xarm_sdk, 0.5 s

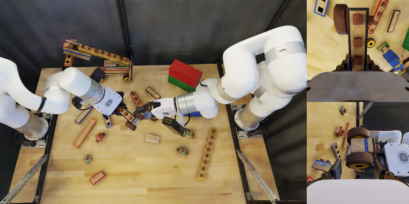R -20 -10 208, -1 93 -38, -1 38 93, 63. L 8 78 193, 0 -42 -91, 71 -64 30, 31. Camera -350 -63 988, 44 0 -90, -4 -100 -2
right.set_servo_cartesian([-20.4, -10.2, 207.7, 112.1, 0.0, -179.2])
right.set_gripper_position(600)
left.set_servo_cartesian([8.2, 78.4, 192.8, 161.7, 17.5, 42.2])
left.set_gripper_position(300)

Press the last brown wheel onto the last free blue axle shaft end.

right.set_servo_cartesian([-4.7, -48.1, 183.6, 128.1, 2.5, -177.4])
right.set_gripper_position(668)
left.set_servo_cartesian([8.2, 108.3, 193.4, 161.6, 17.5, 42.1])
left.set_gripper_position(183)
